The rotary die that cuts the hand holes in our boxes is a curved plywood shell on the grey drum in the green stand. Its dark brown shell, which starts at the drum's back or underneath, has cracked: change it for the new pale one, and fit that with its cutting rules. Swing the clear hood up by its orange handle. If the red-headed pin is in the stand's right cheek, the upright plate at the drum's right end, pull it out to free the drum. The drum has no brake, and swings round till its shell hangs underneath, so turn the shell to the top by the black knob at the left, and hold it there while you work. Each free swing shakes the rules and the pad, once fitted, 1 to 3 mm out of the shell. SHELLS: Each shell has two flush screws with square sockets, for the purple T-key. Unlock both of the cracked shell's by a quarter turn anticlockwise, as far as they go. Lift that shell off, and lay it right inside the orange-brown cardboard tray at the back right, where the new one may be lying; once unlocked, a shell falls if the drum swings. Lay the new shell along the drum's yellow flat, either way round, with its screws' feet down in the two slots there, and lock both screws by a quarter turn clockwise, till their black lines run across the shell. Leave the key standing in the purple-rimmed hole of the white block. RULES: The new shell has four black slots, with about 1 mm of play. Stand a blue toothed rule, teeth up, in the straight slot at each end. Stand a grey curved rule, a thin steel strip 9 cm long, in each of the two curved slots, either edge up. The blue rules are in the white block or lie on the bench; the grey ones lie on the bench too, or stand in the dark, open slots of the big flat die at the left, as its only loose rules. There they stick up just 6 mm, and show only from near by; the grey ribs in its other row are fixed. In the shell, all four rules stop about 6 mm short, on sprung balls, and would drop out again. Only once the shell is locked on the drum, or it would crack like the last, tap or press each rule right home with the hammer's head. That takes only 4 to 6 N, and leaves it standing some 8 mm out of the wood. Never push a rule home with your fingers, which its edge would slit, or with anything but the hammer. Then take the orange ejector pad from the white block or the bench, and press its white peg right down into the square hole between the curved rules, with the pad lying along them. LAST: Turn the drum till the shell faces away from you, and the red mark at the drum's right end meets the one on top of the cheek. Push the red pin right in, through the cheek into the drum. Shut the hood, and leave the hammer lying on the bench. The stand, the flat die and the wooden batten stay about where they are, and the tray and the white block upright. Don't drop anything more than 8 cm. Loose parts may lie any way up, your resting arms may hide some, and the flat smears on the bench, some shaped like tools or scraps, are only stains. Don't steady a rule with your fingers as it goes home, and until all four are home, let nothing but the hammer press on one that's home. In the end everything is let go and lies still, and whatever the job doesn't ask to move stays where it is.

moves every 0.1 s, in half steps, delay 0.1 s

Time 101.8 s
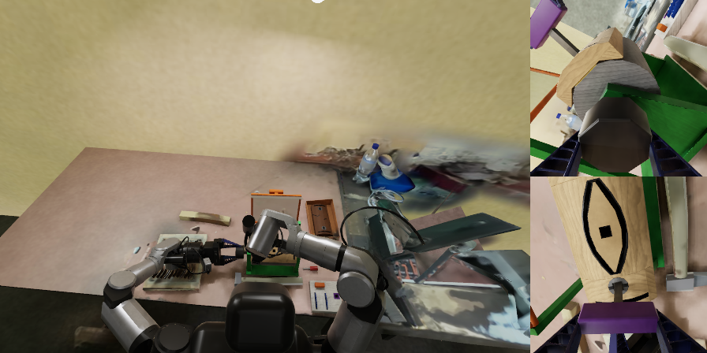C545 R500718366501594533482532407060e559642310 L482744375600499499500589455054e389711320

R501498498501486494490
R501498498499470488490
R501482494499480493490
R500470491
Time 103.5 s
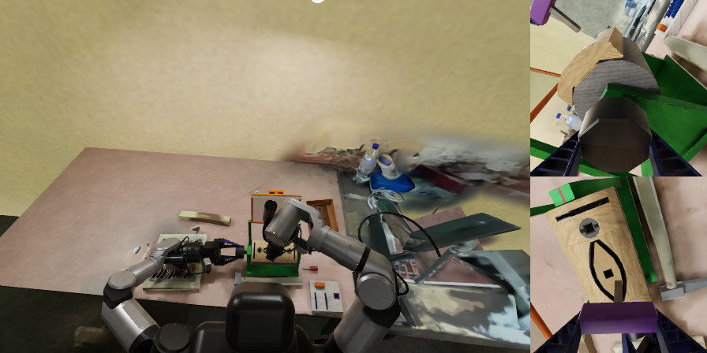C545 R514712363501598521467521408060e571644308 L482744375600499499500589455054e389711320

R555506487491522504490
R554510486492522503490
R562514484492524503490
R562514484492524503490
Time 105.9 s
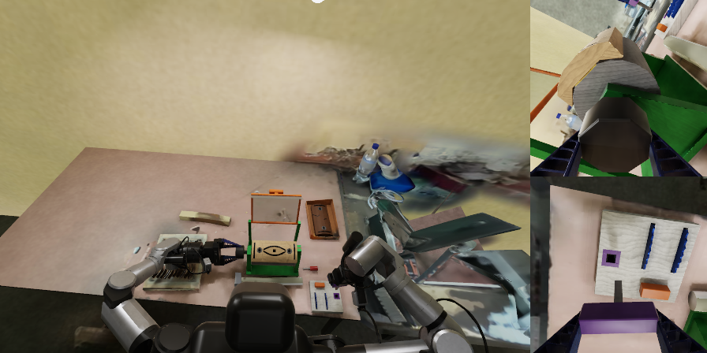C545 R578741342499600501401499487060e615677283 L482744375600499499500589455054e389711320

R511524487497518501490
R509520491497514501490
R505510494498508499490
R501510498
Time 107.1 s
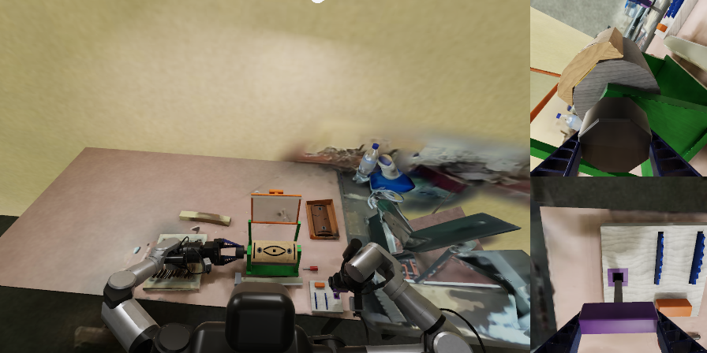C545 R581749340499600499400499500060e616680281 L482744375600499499500589455054e389711320

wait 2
R501508498
R500514496498504499490
R498518495
R499518497
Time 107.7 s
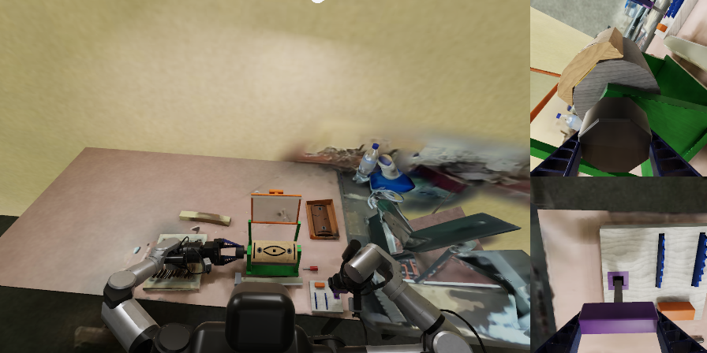C545 R581751340499600499400499502060e616680281 L482744375600499499500589455054e389711320

R500516500
R500514500
R500512500
R501510498
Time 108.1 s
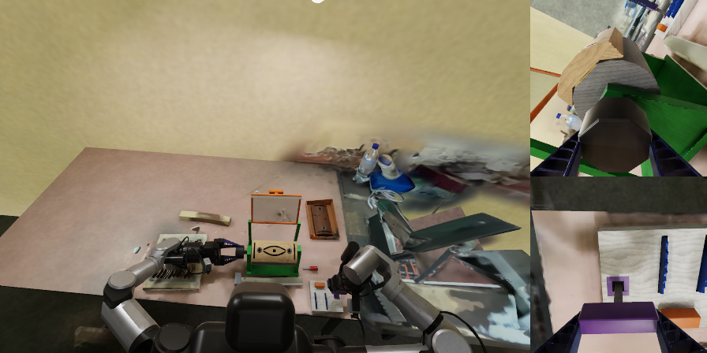C545 R581754340500600499400500502060e616680282 L482744375600499499500589455054e389711320

R501510498
R498512499
R498508499
hold
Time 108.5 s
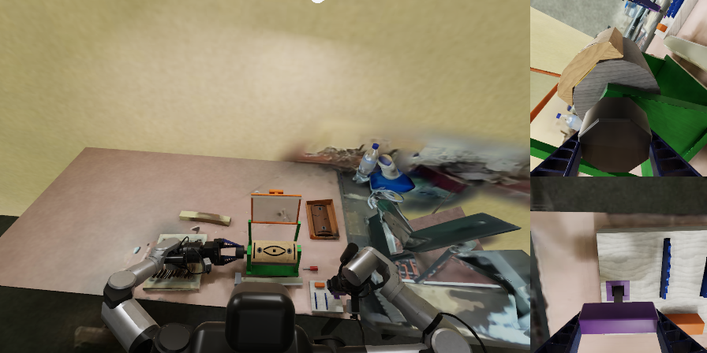C545 R580756340500600499400500502060e616680282 L482744375600499499500589455054e389711320

hold
hold
R500500500500500500514
R500500500500500500514
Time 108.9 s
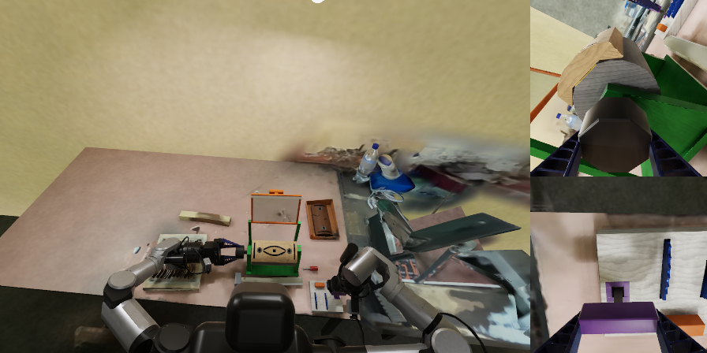C545 R580757340500600499400500502060e616680282 L482744375600499499500589455054e389711320

R500500500500500500511
hold
hold
hold
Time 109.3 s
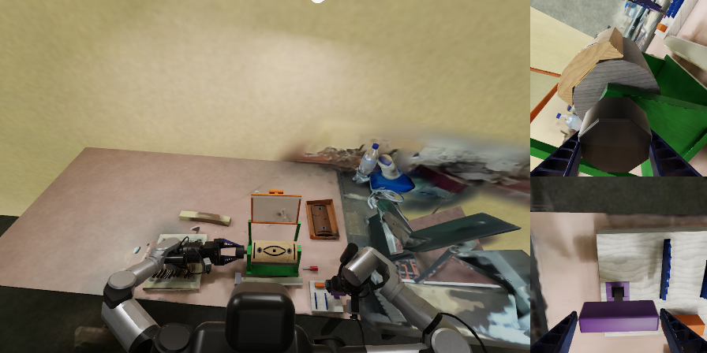C545 R580757340500600499400500502072e616680282 L482744375600499499500589455054e389711320

hold
R500484500
R500470500
R501462503
R501462503
R498476504
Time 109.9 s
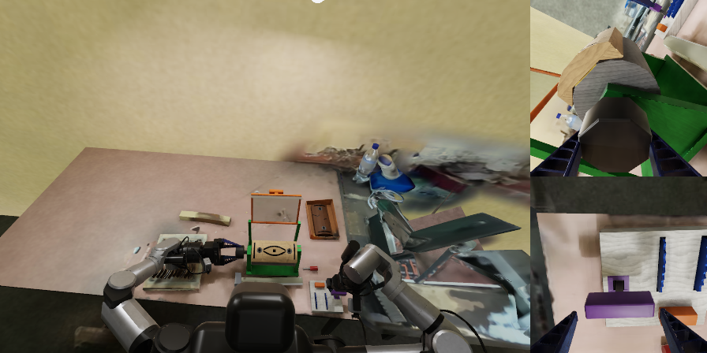C545 R581751339500600498400500502072e616680282 L482744375600499499500589455054e389711320

R498490504
hold
hold
R480492490500500500467
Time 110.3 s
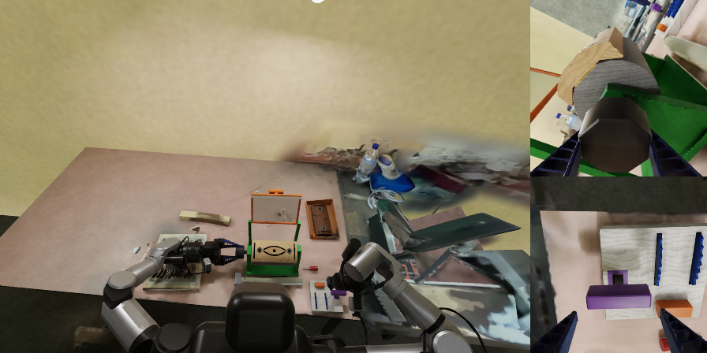C545 R580749340500600498400500502072e616679282 L482744375600499499500589455054e389711320

R465486480503500499467
R463486480503498499479
R479492489
R484504492500500500478
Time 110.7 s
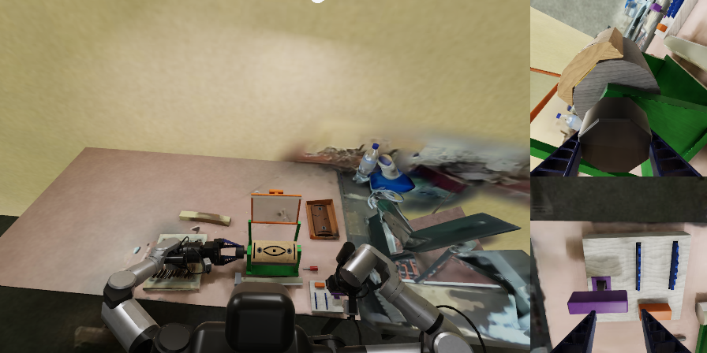C545 R575747337500600499400500502040e616679282 L482744375600499499500589455054e389711320

R484512492500500500478
R485514490500498500487
R488514492
R489512495
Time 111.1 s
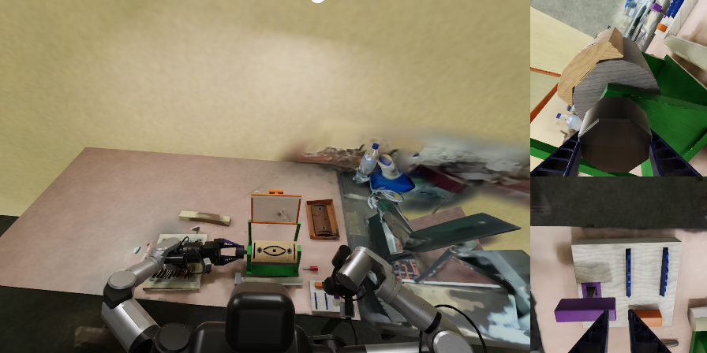C545 R572749335500600500400500502018e615678282 L482744375600499499500589455054e389711320

R490510493
R492508494
R492508494
R493508496
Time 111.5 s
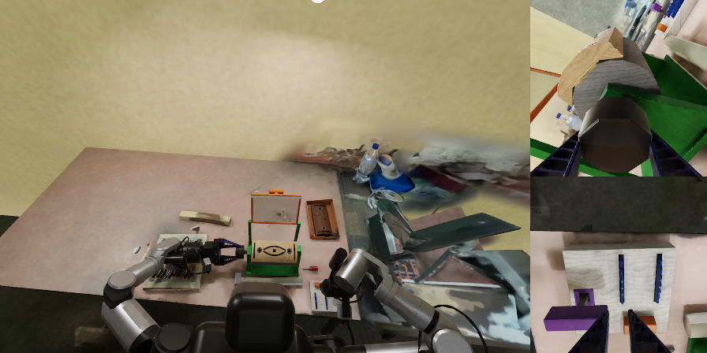C545 R570750334500600500400500502018e615677283 L482744375600499499500589455054e389711320

R496506496
R497504496
hold
hold
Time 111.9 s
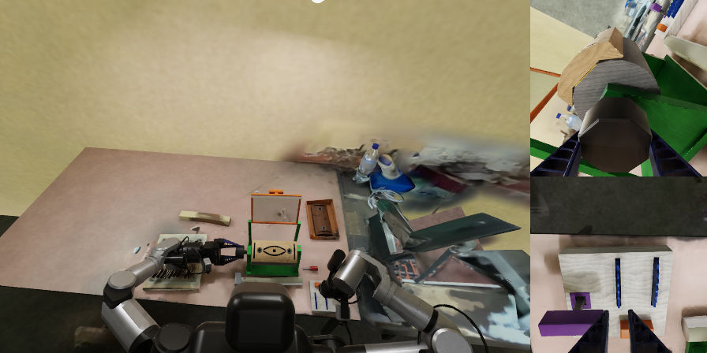C545 R569751334500600500400500502018e615677283 L482744375600499499500589455054e389711320

hold
R500522500500502500500
R500544500
R500548496
R500540496
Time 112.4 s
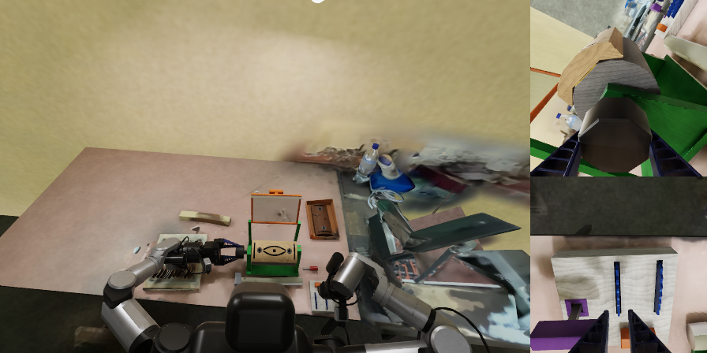C545 R569757334500600500400500503018e615677283 L482744375600499499500589455054e389711320

R502534496
R502530496
R499518497
R499506497
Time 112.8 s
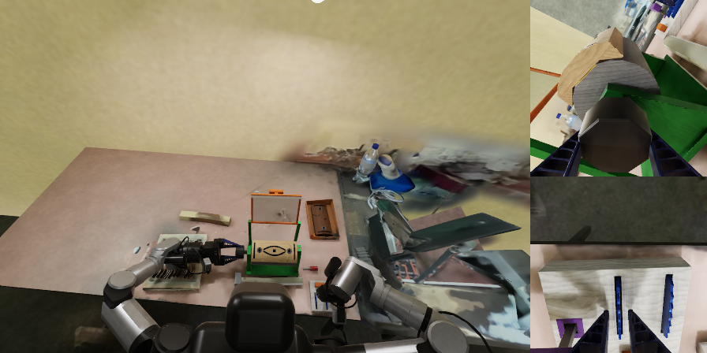C545 R569763334500600500400500503018e615677284 L482744375600499499500589455054e389711320

R500500500500500500481
R500500500500500500481
R500500500500500500493
hold
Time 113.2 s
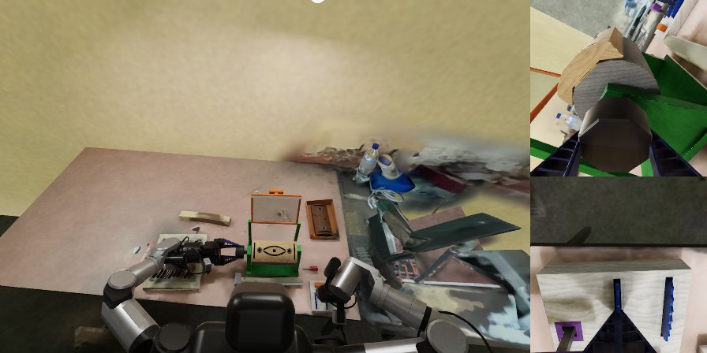C545 R569763334500600500400500503002e615677285 L482744375600499499500589455054e389711320

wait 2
R500482500
R500466500
R499456502
R500454504
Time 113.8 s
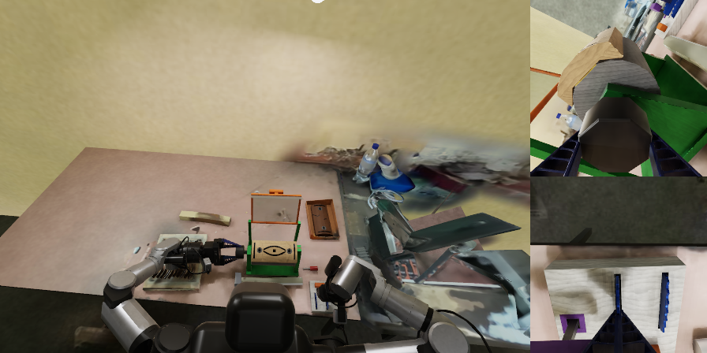C545 R569759333500600499400500503002e615677284 L482744375600499499500589455054e389711320

R500472504
R500490504
hold
hold
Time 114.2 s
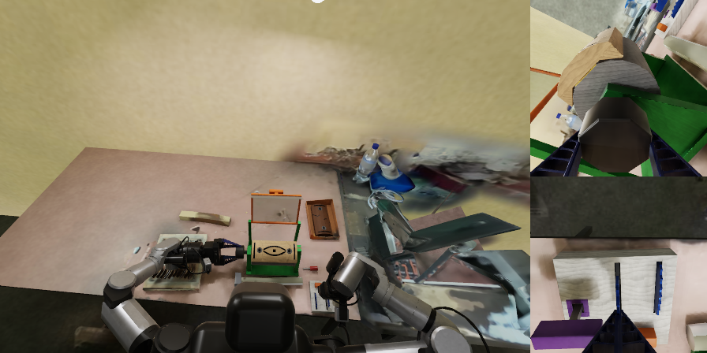C545 R569755334500600500400500503002e614676284 L482744375600499499500589455054e389711321

R485478517504500500498 L499500502488500501490
R471458532507500499498 L499500502479500501490
R468454538507500499498 L500500500479500501490
R468454538506500501498 L500500500491500500490
R465450539506500501498
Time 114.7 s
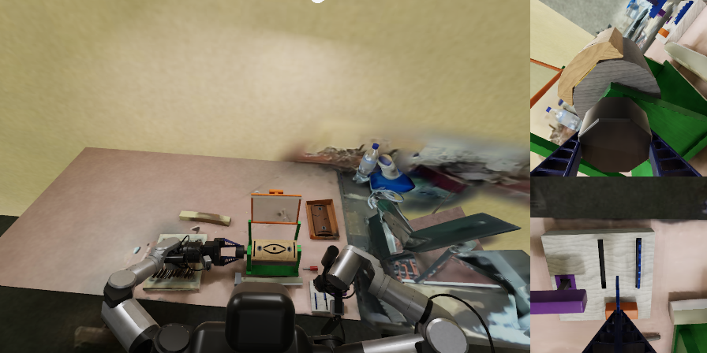C545 R564748339500600503400500503002e611670288 L482744375600499499500583445054e390710321

R466452537507500499498
R467454539507500499498
R464452540507500499498
R465454539507500499498
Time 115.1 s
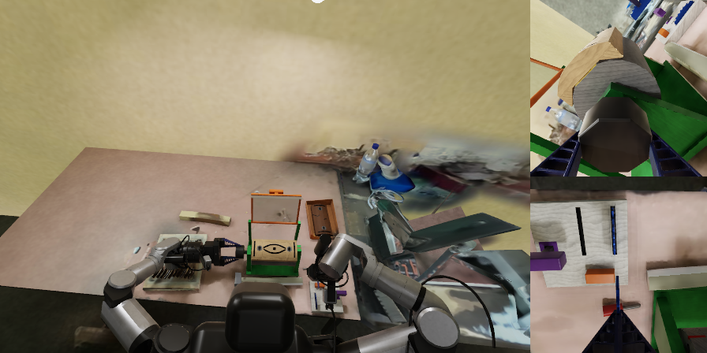C545 R557738346500600507400500503002e604661292 L482744375600499499500583445054e390710321

R465456539507500499498
R462456541509500500498
R464458540508498502498
R463458539506498501498
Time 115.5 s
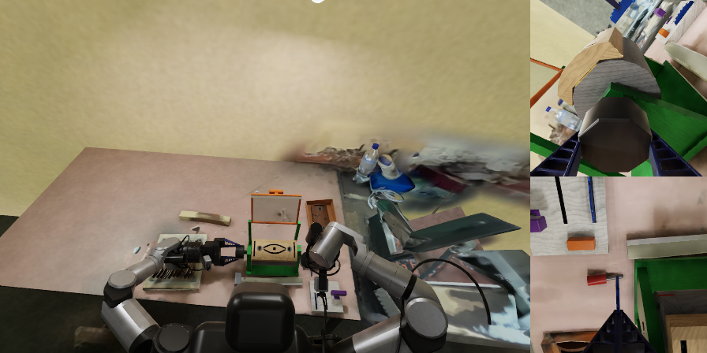C545 R550729354501599512400500502002e596654296 L482744375600499499500583445054e390710321

R461458543507500499498e445460513
R462464541507500499498e446462509
R470476539507500499498
R472488533506500501498
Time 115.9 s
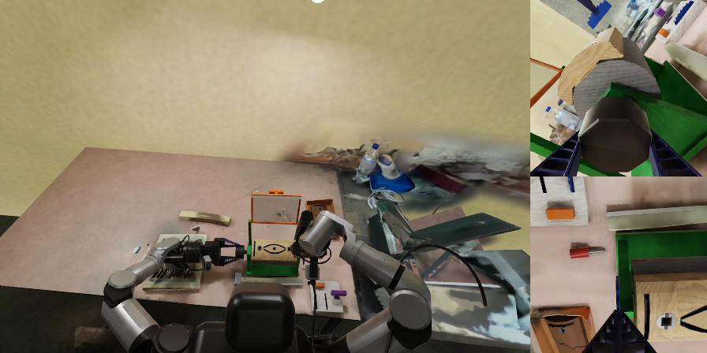C545 R542722362501599516400501502002e587648299 L482744375600499499500583445054e390710321

R475494528506500501498
R478494522
R482496518503500499498e470484501
R486498515e472484497
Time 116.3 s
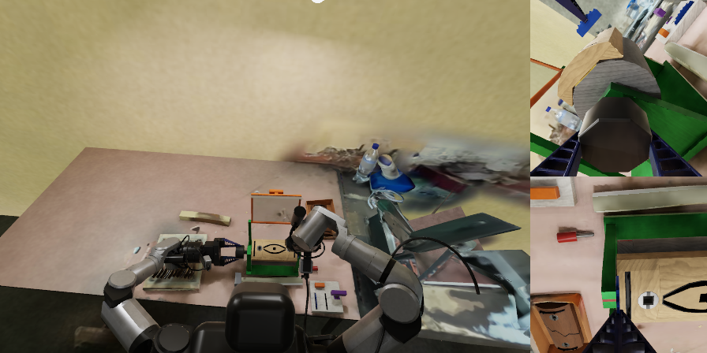C545 R537720367501598520400500501002e582646301 L482744375600499499500583445054e390710321

R495496511
R497502505
R498508504
R501512503
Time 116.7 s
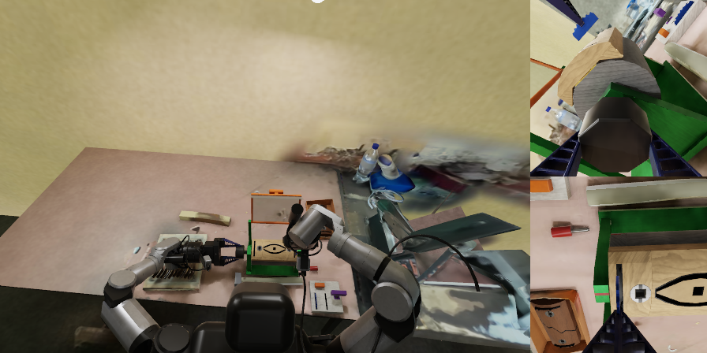C545 R536720369501598520400500501002e579644301 L482744375600499499500583445054e390710321

R501514503e490492493
R501514503e487490491
R502508501
R501504498
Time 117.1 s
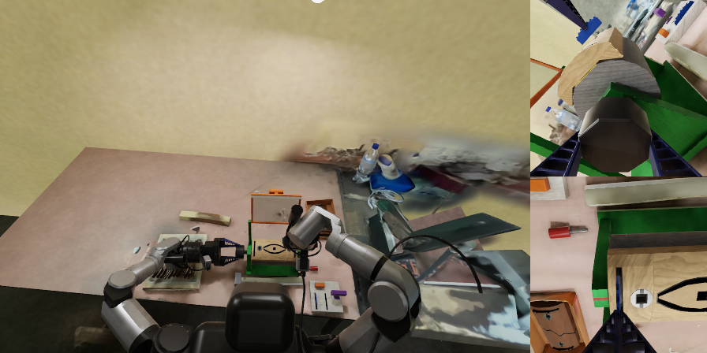C545 R536723370501598520400500502002e577643301 L482744375600499499500583445054e390710321

hold
hold
hold
R496504503503500499498
R496508504
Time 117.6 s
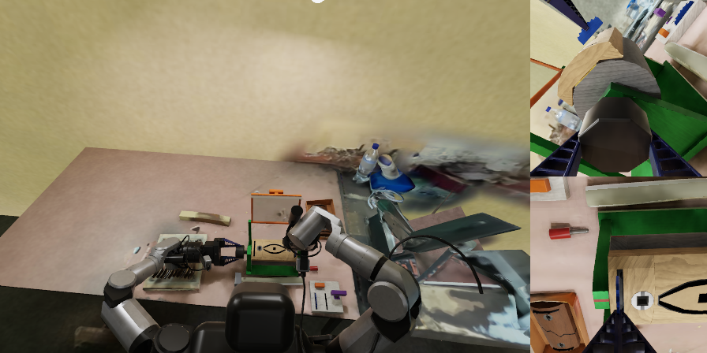C545 R536723370501598521400501502002e577643301 L482744375600499499500583445054e390710321

R498512504
R500514504
R501510503
R501508503e485492495
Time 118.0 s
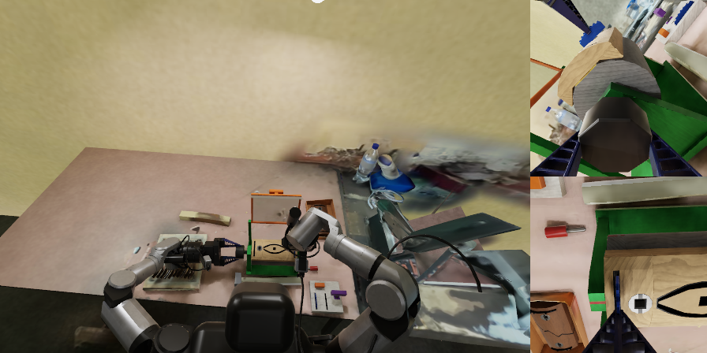C545 R535725370501598521400501501002e576643301 L482744375600499499500583445054e390710321

R501512503e483490494
R501508503
R501506498
R500502496
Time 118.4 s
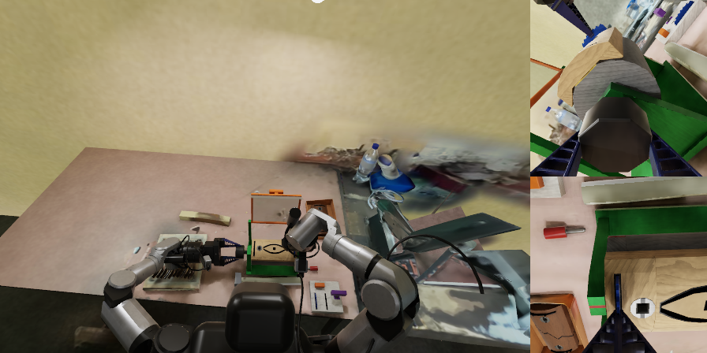C545 R535726371501598521400501502002e574642301 L482744375600499499500583445054e390710321

R500502496
R500502496
R501502498e490492493
R502502501e487492494
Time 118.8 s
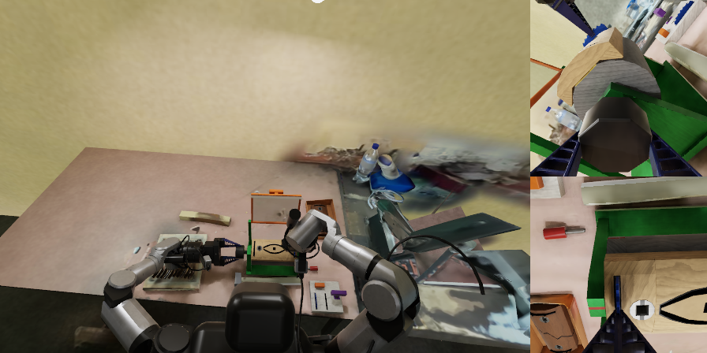C545 R535727370501598522400501501002e574642300 L482744375600499499500583445054e390710321

hold
hold
hold
hold
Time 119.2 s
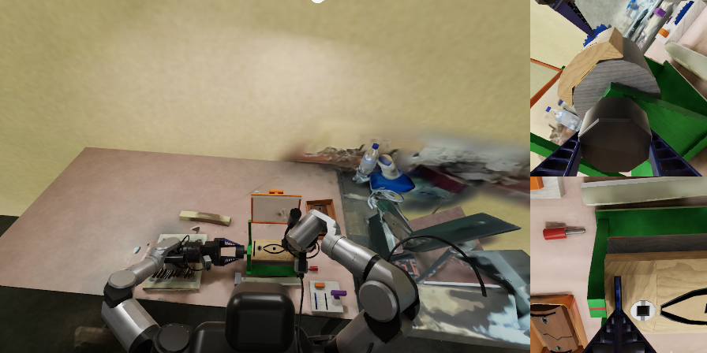C545 R535727371501598521400501502002e573641300 L482744375600499499500583445054e390710321

R500500500500500500514
R500500500500500500510
R500500500500500500507
hold
hold
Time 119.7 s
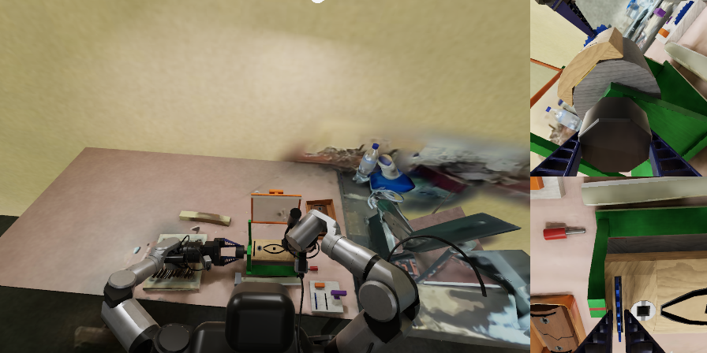C545 R535727371501598521400501502012e573641300 L482744375600499499500583445054e390710321

hold
R499486497
R499472493
R498464495
R498464495
R499478497
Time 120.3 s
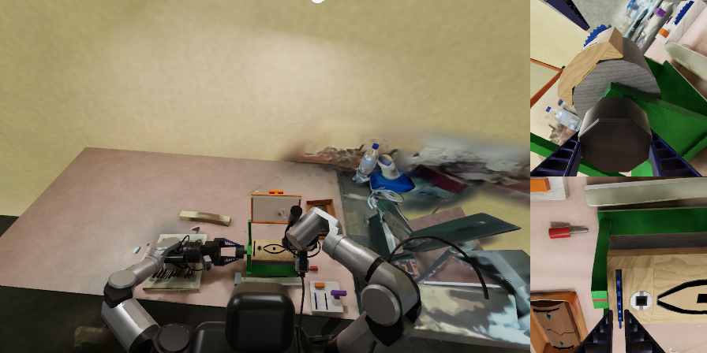C545 R535722369502598521400501502012e573640298 L482744375600499499500583445054e390710321

R499492502
hold
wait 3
R511504470484500501500
R520508441470500501500
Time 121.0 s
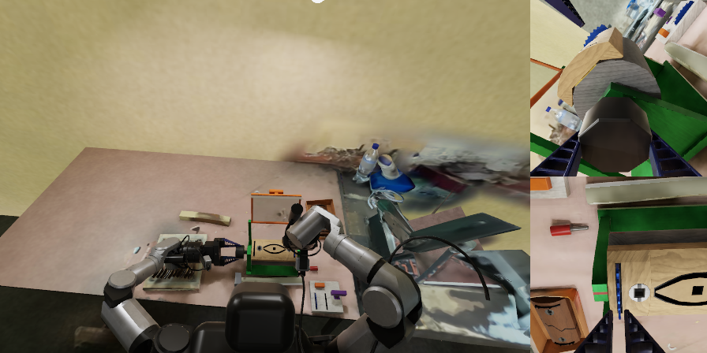C545 R536720368501598519400501501012e573640297 L482744375600499499500583445054e390710321

R516504459479500503500
R518518464481500502500
R527534455477502502500
R532542449474502503500
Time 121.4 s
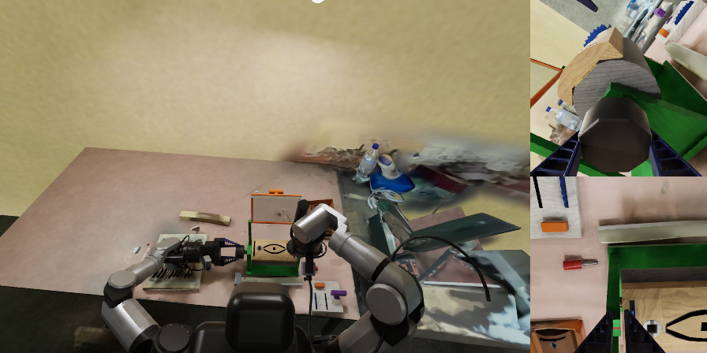C545 R539723358500600502400500501012e577642299 L482744375600499499500583445054e390710321

R532546453476502504500
R533550456476502504500
R536552455474502503500
R522532473484502501500
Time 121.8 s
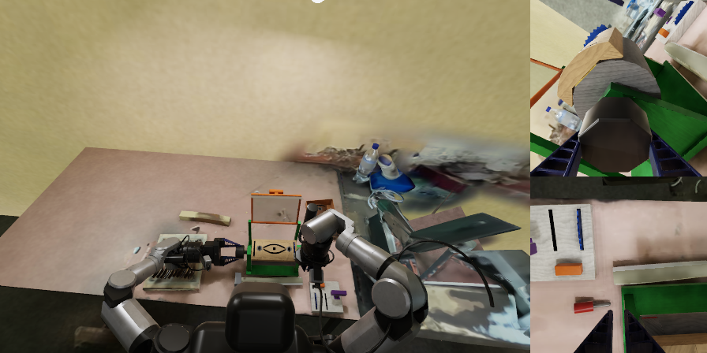C545 R546732349498599485400498502012e581646301 L482744375600499499500583445054e390710321

R521532475486504502506
R528542467480504504506
R532550462476504504500
R521532477484504501500
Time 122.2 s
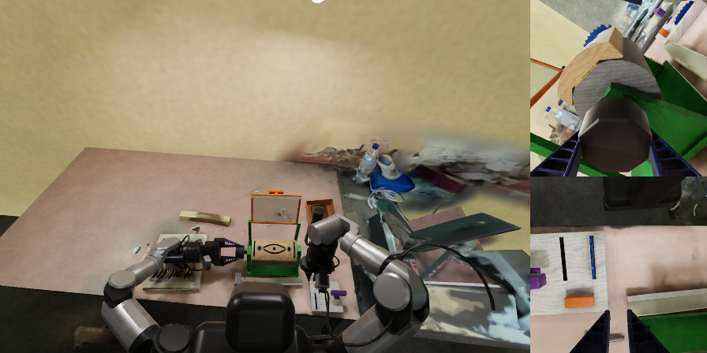C545 R551740343495596473400496504017e584649304 L482744375600499499500583445054e390710321

R517526484489500499500
R516526486490498497500
R518528487490498497500
R514524489492498498500
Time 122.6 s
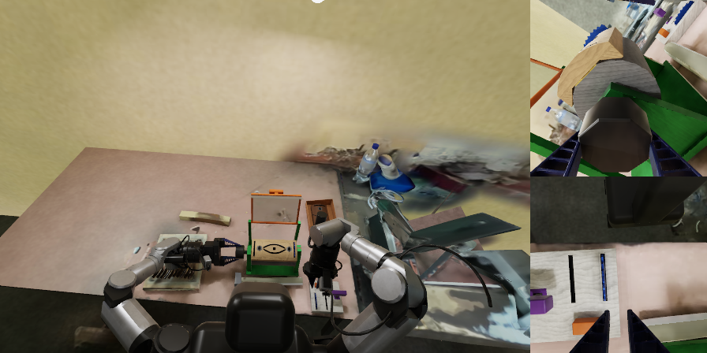C545 R555746339496593464400497505017e585651307 L482744375600499499500583445054e390710321

R513518493495498497500
R510514494
R507512495496500498500
R505512494
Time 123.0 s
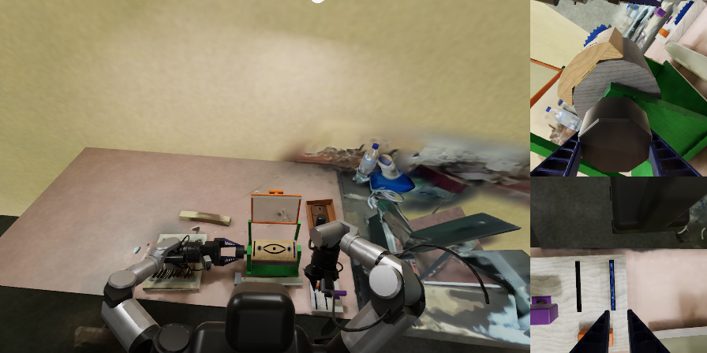C545 R557749338498592461400499503017e585653309 L482744375600499499500583445054e390710321

R506510496496500498500
R506510496496498498500
R507510495
R504506496
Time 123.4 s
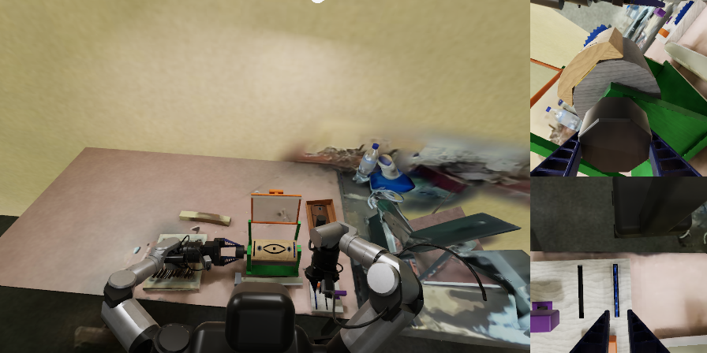C545 R558751337499591459400500503017e585653311 L482744375600499499500583445054e390710321

hold
hold
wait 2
R500520496498500499500
R500540491
